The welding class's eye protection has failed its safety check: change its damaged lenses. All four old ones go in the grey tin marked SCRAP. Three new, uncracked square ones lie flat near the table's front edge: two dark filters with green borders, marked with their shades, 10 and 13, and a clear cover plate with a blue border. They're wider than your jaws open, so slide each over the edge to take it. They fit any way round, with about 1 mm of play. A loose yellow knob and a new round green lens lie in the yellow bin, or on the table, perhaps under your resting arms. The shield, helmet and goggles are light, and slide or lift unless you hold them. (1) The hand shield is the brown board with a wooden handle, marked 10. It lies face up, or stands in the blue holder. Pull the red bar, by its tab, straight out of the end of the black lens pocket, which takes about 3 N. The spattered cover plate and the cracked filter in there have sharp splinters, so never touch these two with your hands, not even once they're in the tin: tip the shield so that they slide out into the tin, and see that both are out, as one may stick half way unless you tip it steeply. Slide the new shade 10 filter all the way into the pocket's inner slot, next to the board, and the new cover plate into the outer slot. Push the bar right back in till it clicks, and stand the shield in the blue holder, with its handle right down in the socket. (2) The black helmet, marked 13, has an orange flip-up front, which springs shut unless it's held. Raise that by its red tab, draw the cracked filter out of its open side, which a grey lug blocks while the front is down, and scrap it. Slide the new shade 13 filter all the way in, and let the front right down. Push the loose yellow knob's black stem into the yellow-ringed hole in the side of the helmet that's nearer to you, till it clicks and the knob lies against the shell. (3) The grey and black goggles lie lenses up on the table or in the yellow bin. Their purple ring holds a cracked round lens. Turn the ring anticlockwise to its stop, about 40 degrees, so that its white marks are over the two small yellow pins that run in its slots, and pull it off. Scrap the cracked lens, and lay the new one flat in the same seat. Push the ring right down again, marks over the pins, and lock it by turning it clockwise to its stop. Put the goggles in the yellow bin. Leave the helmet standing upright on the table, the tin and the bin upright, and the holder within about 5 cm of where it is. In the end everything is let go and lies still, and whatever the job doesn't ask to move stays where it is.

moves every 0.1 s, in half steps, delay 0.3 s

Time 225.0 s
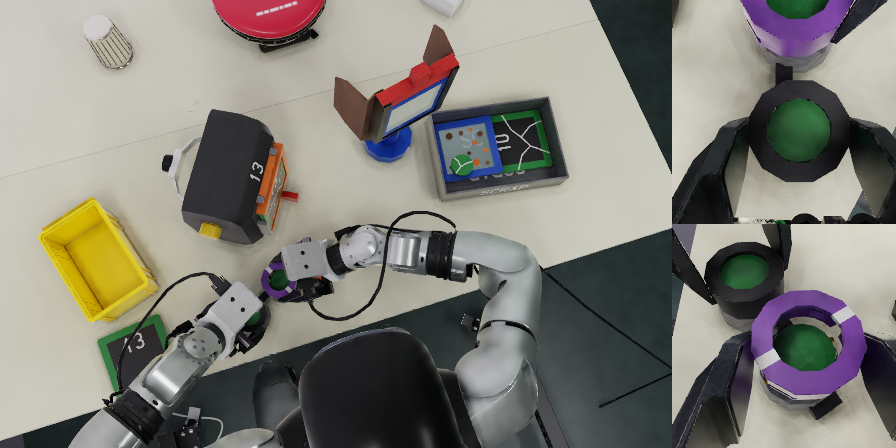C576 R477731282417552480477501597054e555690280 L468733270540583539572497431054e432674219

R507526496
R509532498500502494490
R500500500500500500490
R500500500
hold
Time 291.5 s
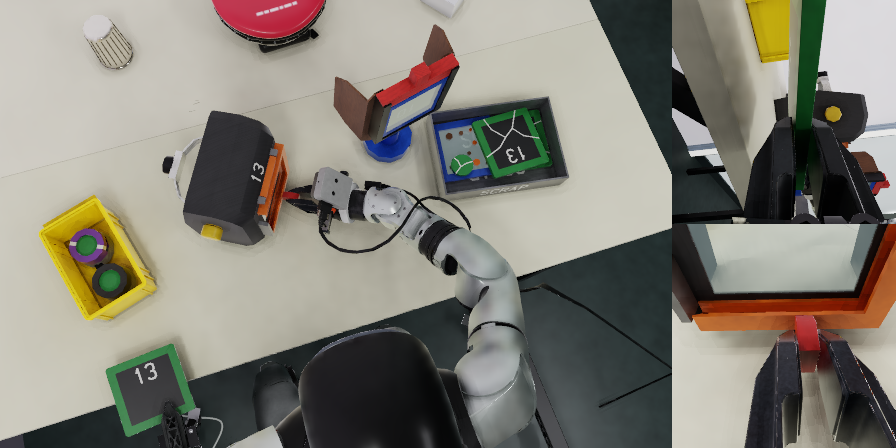C576 R481733317407531522523501597010e549694278 L439728238472499596515401503007e476691182

R529492492493500469491 L538458505485528537494
R536490490491500460491 L529456508484530535494
R539488488490502457491 L523454513481532530494
R537486488490502457491 L514452517479536527494
R537484486490502457491 L509452519479536521494
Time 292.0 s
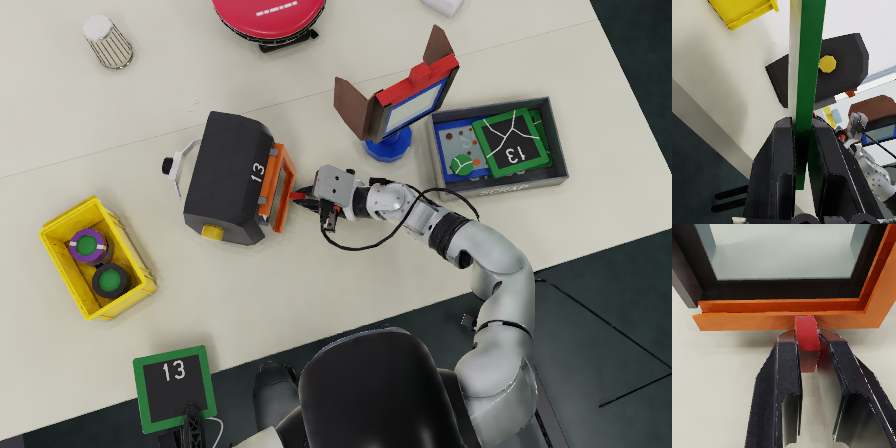C576 R485732316412544520522500597010e554690280 L448720238488504599541409508007e482685179

R537482488488502457491 L501450525480536517494
R539480487488502455491 L495448530481536513494
R537478488488502455491 L493448538483538509494
R537478486488502455491 L492450541484538506494
R526488491490504470491 L504460557491536503494
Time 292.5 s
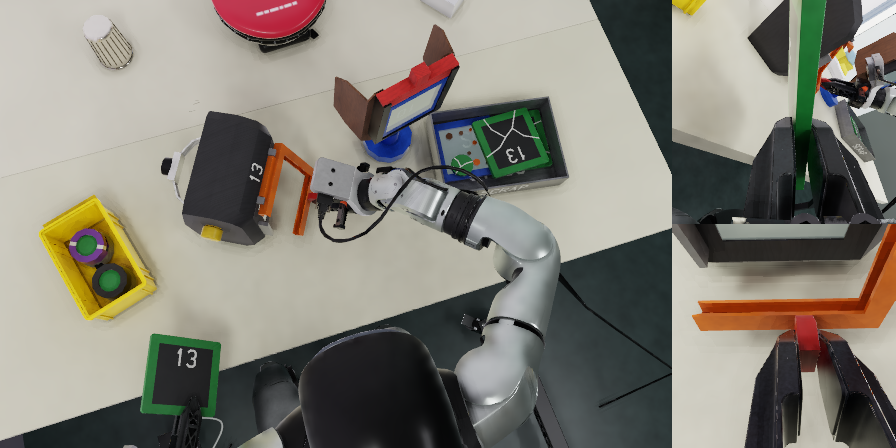C576 R493727315431570517522499598010e558678285 L451711241513520597559420509007e475675175

R514498494494504486491 L513470569495534503494
R506502495 L512480551502520501494
L524496545508510502494
L536510546514502502494
L547514553518504503494
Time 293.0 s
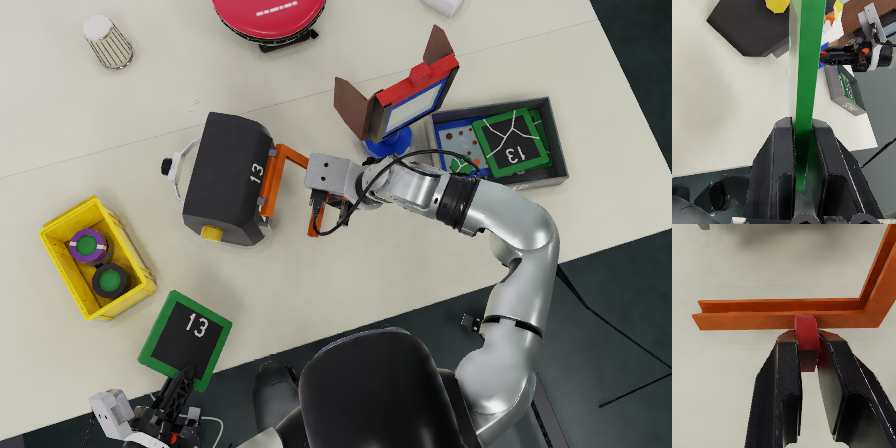C576 R498723313448585513522499597010e555670287 L452703252539530587563423499007e457670179

L553524547517500507494
L558530544518496509494
L561530541518494509494
L563532540520494510494
L566532538520492510494
